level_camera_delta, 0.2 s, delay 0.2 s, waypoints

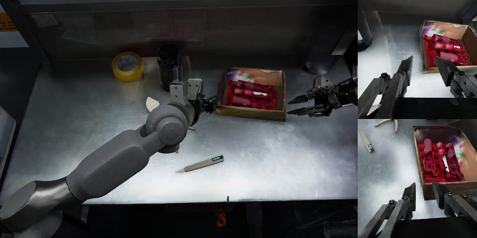R 326 746 458, -63 74 22, 22 -11 97, 33. L 80 744 502, 41 60 68, 91 -29 -29, 42. Camera 851, -2 87 49, 100 3 0

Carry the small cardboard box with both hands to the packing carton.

R500504508499496498501 L506502510501500501499
